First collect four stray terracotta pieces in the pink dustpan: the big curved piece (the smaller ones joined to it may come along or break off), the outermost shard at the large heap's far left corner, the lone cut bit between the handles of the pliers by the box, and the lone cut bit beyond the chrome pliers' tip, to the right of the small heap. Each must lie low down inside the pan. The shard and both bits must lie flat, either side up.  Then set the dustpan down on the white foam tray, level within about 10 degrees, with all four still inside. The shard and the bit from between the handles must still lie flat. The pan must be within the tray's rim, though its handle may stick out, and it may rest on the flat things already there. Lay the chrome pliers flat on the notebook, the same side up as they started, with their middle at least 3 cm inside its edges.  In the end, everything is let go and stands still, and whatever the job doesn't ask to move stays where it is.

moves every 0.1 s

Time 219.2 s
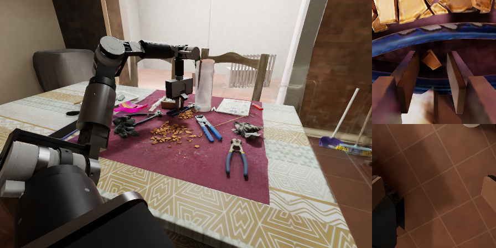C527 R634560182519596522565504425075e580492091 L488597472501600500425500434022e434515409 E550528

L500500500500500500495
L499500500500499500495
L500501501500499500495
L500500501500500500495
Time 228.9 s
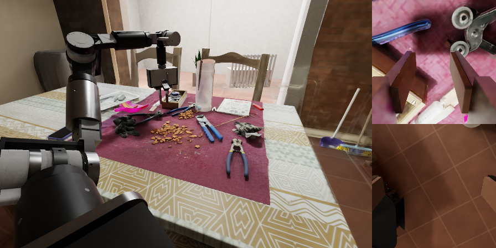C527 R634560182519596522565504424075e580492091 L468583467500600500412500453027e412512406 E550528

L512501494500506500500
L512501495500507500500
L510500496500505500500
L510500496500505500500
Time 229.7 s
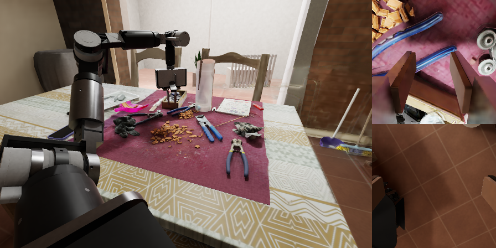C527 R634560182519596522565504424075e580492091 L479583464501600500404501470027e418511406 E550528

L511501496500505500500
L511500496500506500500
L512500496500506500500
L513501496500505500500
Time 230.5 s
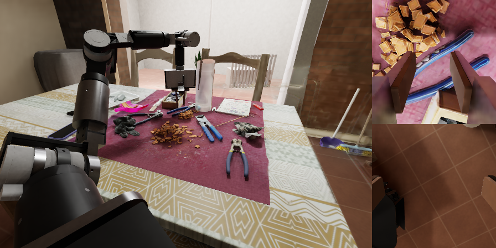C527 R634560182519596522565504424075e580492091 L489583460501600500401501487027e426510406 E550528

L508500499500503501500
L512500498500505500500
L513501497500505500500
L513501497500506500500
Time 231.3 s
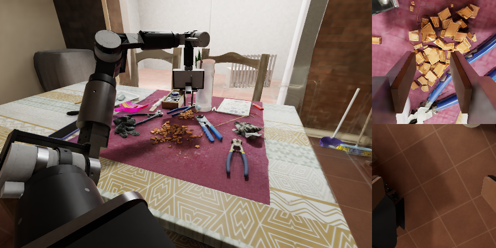C527 R634560182519596522565504424075e580492091 L499583459501600500400501501027e435511405 E550528

L512500499500505500500
L513501499500505500500
L513501499500504501500
L511501499499504501500
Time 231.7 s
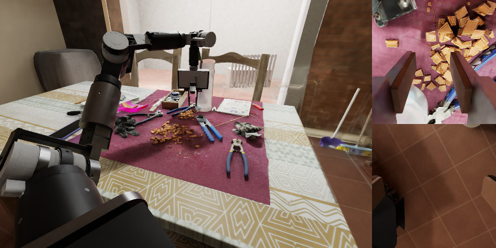C527 R634560182519596522565504424075e580492091 L505583458500600500400500508027e441512405 E550528

L510501499499504500500
L509501499500503500500
L508500499500503500500
L508500499500503500500
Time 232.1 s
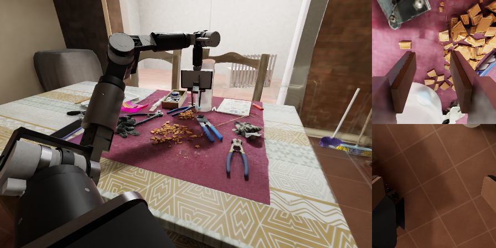C527 R634560182519596522565504424075e580492091 L508583458500600499401500513027e445513405 E550528

L504501499
L503501499500502500500
L505500500
L506500500500502500500
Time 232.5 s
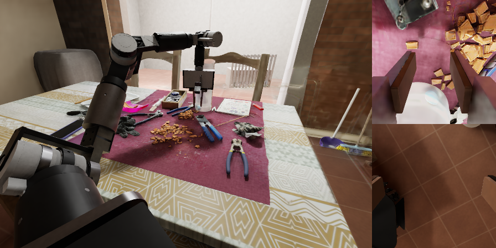C527 R634560182519596522565504424075e580492091 L510583458500600500401500516027e447513405 E550528

L505501500
L504501500
L504500500500502500500
L504500500
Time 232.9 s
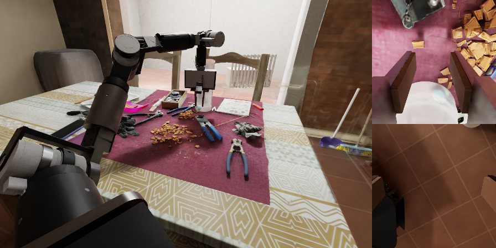C527 R634560182519596522565504424075e580492091 L512583458500600500402500518027e449514405 E550528

L503501500
L503501499
L503501499500501500500
L502500500
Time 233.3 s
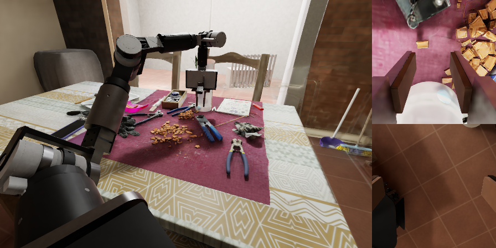C527 R634560182519596522565504424075e580492091 L514583458500600500402500519027e450514404 E550528

L502500500500501500500
L503501500
L503501500500501500500
L502500500
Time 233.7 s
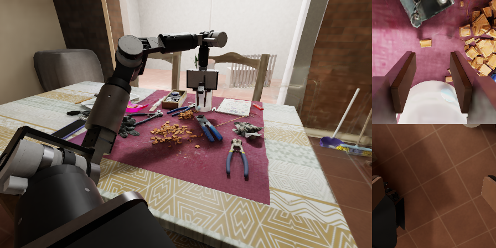C527 R634560182519596522565504424075e580492091 L515583458500600500402500520027e451515404 E550528

L502500500500501500500
L502501500
L502501499500501500500
L503500499
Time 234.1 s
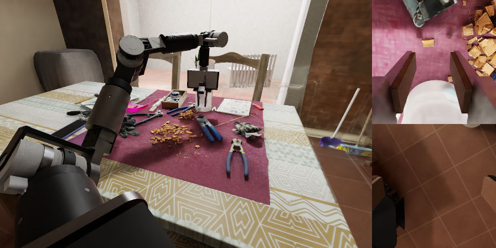C527 R634560182519596522565504424075e580492091 L516583458500600500402500521027e452515404 E550528

L502500500
hold
hold
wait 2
L501506499500501500500
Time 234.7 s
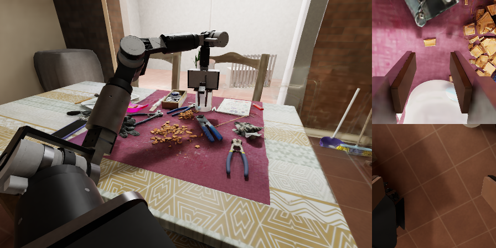C527 R634560182519596522565504424075e580492091 L516583458500600500402500522027e453515404 E550528

L502512499
L501512499
L500512499499501500500
L501513499
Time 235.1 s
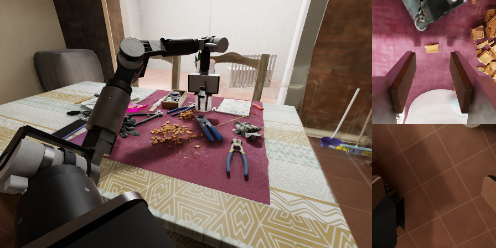C527 R634560182519596522565504424075e580492091 L517588457501600499403501523027e452516405 E550528

L501514499
L500508499
L500507500
L500510500
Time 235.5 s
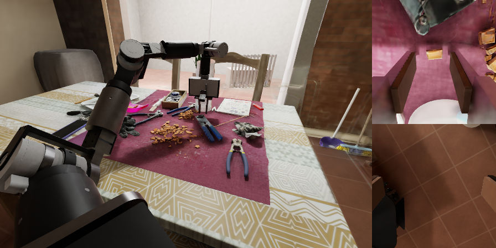C527 R634560182519596522565504424075e580492091 L517593457501600499403501523027e451518406 E550528

L499511500
L499511500
L500508500
L500505500
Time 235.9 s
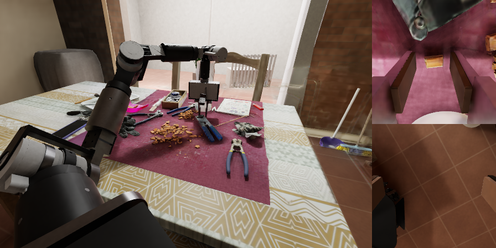C527 R634560182519596522565504424075e580492091 L517596457501600499403501523027e451519407 E550528

L500503500500500500495
L499501500500500500495
L499501500500500500495
L500501500500500500495
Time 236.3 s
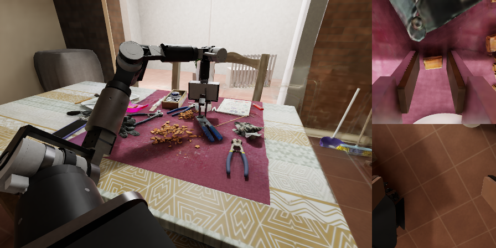C527 R634560182519596522565504424075e580492091 L517597457501600499403501523021e450519407 E550528

L500500500500500500495
L500500500500500500495
L500501500500500500495
L500501500500500500495
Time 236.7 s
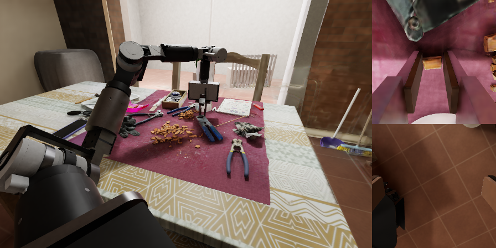C527 R634560182519596522565504424075e580492091 L517597457500600499403501523016e450519407 E550528

L500500500500500500495
L500500500500500500495
L500500500500500500495
L500500500500500500495
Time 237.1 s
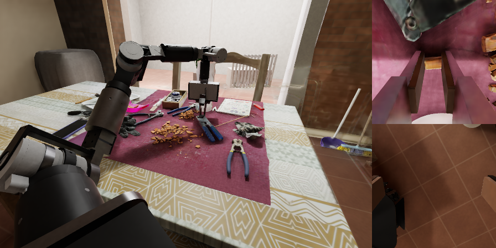C527 R634560182519596522565504424075e580492091 L517597457500600499403501523013e451519407 E550528

L501501500500500500495
L501495500500500500508
L500488500
L500489500
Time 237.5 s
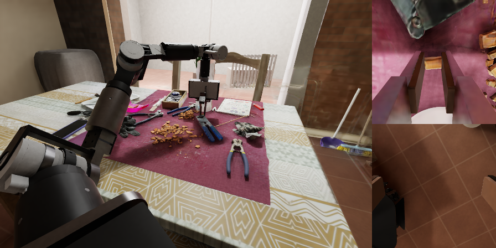C527 R634560182519596522565504424075e580492091 L517594457500600499403500523013e451518407 E550528

L498490499
L496489497
L495488497
L495487497
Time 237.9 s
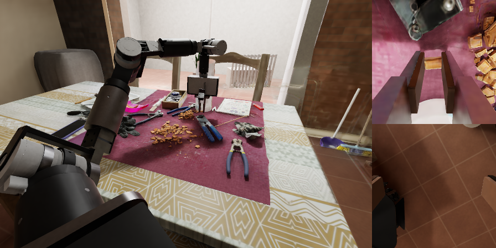C527 R634560182519596522565504424075e580492091 L515589456500600499403501524013e449516406 E550528

L495488497
L493491496
L491492495500501500500
L491491495
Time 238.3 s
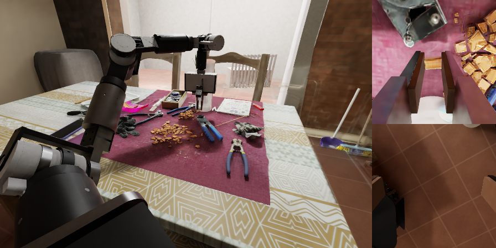C527 R634560182519596522565504424075e580492091 L512585454500600499403500524013e445513405 E550528

L491491495
L490492495501501500500
L491492495
L491492494
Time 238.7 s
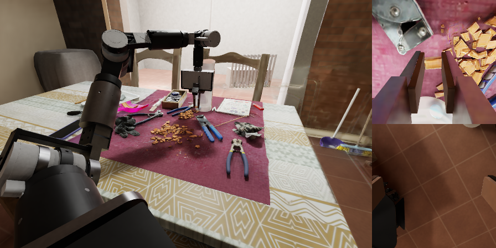C527 R634560182519596522565504424075e580492091 L508582451500600500403500526013e440510404 E550528

L490492494
L490492495500501500500
L493493496
L497497499
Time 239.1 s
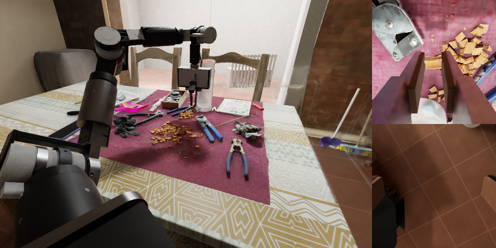C527 R634560182519596522565504424075e580492091 L504579449500600500404500527013e435509404 E550528

hold
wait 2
L491498510500494499500e495501501
L464495536501479499500e483502504
L429493562501461498500e470505506
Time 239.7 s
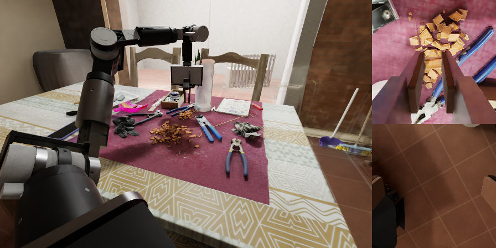C527 R634560182519596522565504424075e580492091 L492578461501600501400501502013e430510405 E550528

L397495574501447498500e460509508
L374501571500441499500e455513508
L367508555499442499500e455516508
L376514536499447500500e459517506
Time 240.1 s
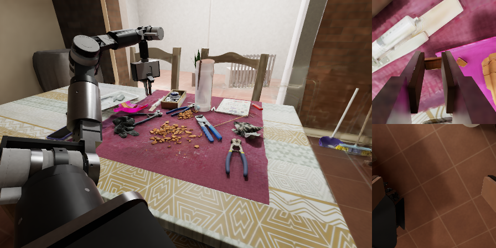C527 R634560182519596522565504425075e580492091 L438579488501600502435502424013e413515408 E550528

L401516519498459500500e469515504
L440511507498476500500e482510503
L479505502500492500500e493504501
L498501501
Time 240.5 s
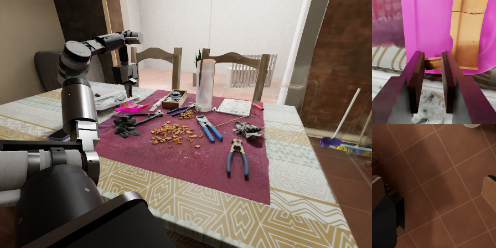C527 R634560182519596522565504424075e580492091 L416583491501600501461501408013e405519409 E550528

hold
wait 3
L499513501e499501501
L498539503e496502501
L498542501e495503501
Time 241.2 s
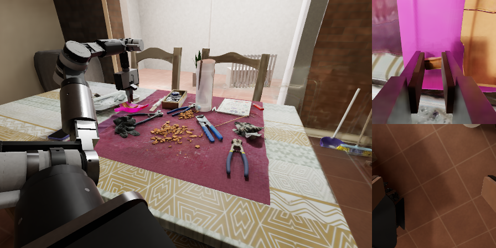C527 R634560182519596522565504424075e580492091 L416593492501600501461501408013e404519409 E550528

L498519498e497502501
L499503499
hold
hold
hold
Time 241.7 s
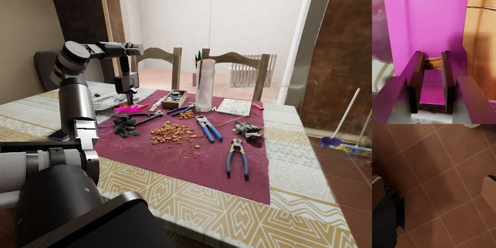C527 R634560182519596522565504424075e580492091 L416596492501600501461501408013e403519409 E550528

L500500500500501500514
L500500500500501500507
hold
hold
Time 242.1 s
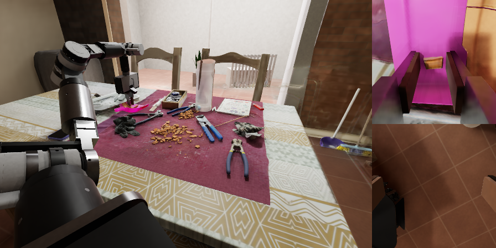C527 R634560182519596522565504424075e580492091 L416596492501600501461501408021e403519409 E550528

hold
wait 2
L501495500
L501489501
L501487501
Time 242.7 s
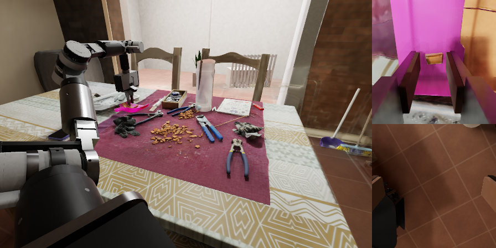C527 R634560182519596522565504424075e580492091 L416593492501600500460501408021e404519409 E550528

L501487500
L500487501
L500488501499500501500
L501488500499500501509
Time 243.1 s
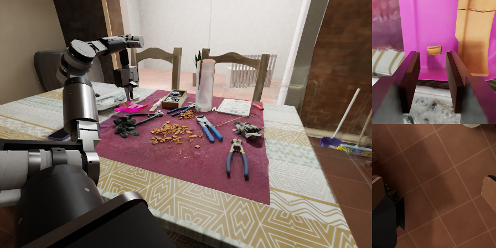C527 R634560182519596522565504424075e580492091 L416587492500600500460500408024e408518410 E550528

L501488501500500500509
L500488501
L500494500
hold
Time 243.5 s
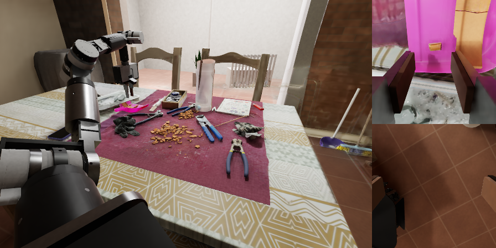C527 R634560182519596522565504424075e580492091 L416583492500600500460500408029e410518410 E550528

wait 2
L504500499500502500500e500498499
L516499497500508500500e500494496
L531498493501516499500e501488493
L543498487501523499500e502482489
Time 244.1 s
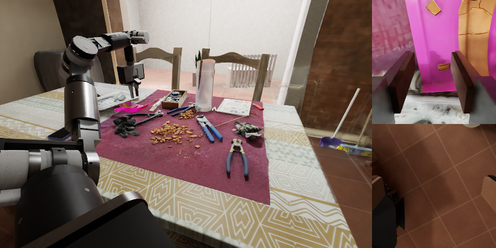C527 R634560182519596522565504424075e580492091 L426583490501600500444501417029e411514408 E550528

L552497479501528499500e503480487
L557497471501532499500e503477484
L558496462501535500500e503476482
L557498455501536500500e503476481
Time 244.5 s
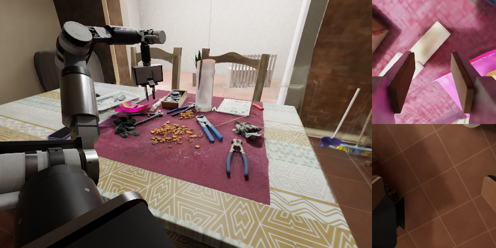C527 R634560182519596522565504424075e580492091 L452582475502600501410502456029e412504401 E550528

L552500449500535500500e503476479
L544501446500533501500e502477479
L535503446500531501500e500479479
L526505449500528501500e499482481
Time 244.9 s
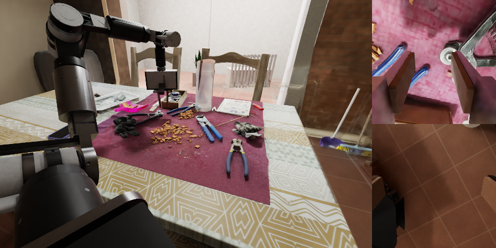C527 R634560182519596522565504424075e580492091 L470583452501600500400501505029e413495392 E550528

L518505456500522501500e499485483
L511504467500516501500e499489487
L506502481500509501500e500494493
L502500494500503500500e500498498
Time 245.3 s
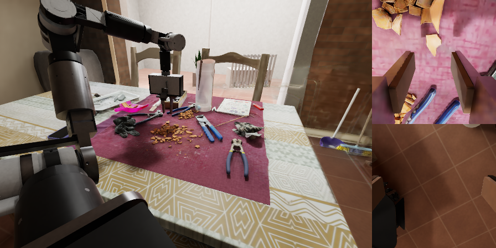C527 R634560182519596522565504424075e580492091 L475585440500600500403500525029e413491387 E550528

hold
hold
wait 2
L500507499
L499513498500499500500
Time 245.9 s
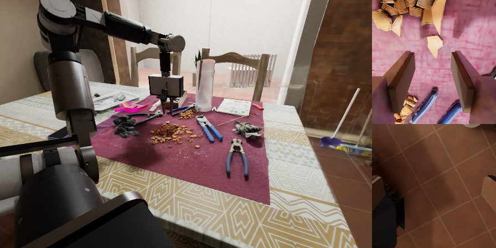C527 R634560182519596522565504424075e580492091 L475586440501600500403501525029e413491387 E550528

L498512498
L499512499500498500500
L499514499
L499514499
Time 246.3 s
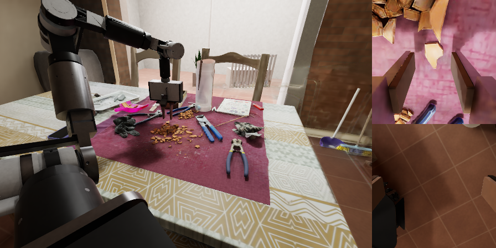C527 R634560182519596522565504424075e580492091 L474592439501600500403501523029e413491388 E550528

L499508499
L499508500
L500511500
L500509500
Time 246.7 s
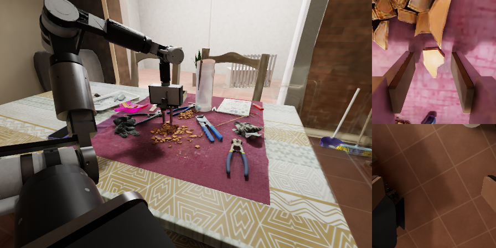C527 R634560182519596522565504424075e580492091 L474596439501600500403501523029e413492389 E550528

L500506500
L500503500499499500495
L499501500499499500495
L500501500500500500495
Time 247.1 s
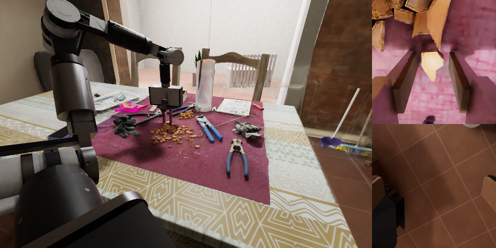C527 R634560182519596522565504424075e580492091 L474597439501600499403501523025e413493390 E550528

L500501500500500500495
L500501500500500500495
L500500500500500500495
L500500499500500500495
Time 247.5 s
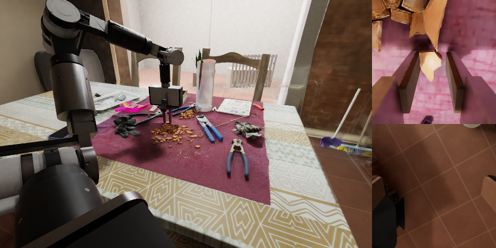C527 R634560182519596522565504424075e580492091 L474597439500600499403501523020e413493390 E550528

L500501499500500500495
L500501500500500500495
L501500500500500500495
L501500500500500500495
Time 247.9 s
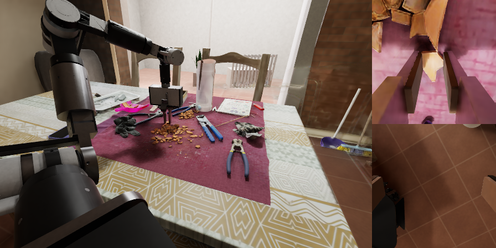C527 R634560182519596522565504424075e580492091 L474597439500600499403501523016e413493390 E550528

L500501500500500500495
L500501500500500500495
L500500500500499500508
L500495500
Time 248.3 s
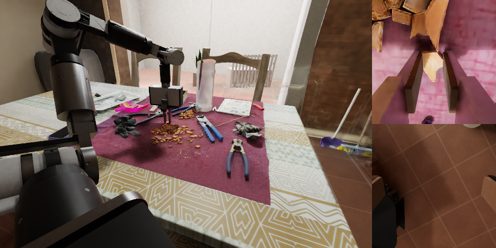C527 R634560182519596522565504424075e580492091 L474597439500600499403501522016e413492390 E550528

L500489500
L500486501
L500489501
L501489500
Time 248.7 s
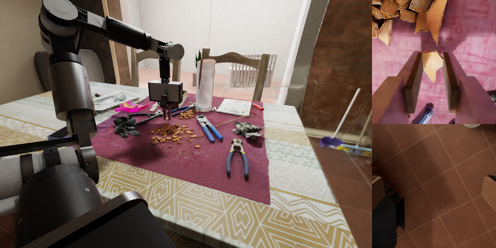C527 R634560182519596522565504424075e580492091 L474592439500600499402501522016e413491388 E550528

L501487500
L501487500
L500486500
L500488501
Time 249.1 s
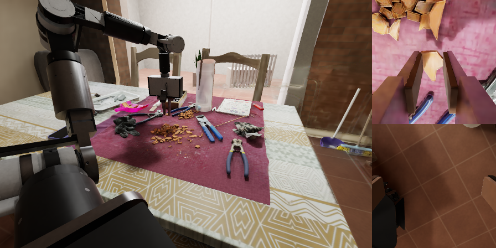C527 R634560182519596522565504424075e580492091 L474586439500600499402500522016e413490387 E550528

L501494501
hold
hold
hold
L498500505500498500500e500502502
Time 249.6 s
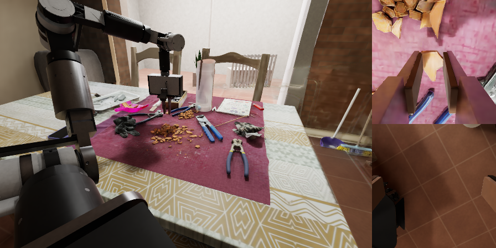C527 R634560182519596522565504424075e580492091 L474585439501600499402501522016e413490387 E550528

L494498517500491500500e500505506
L487496533500481499500e500510511
L478496545500473499500e500514516
L469497553500467499500e499518519
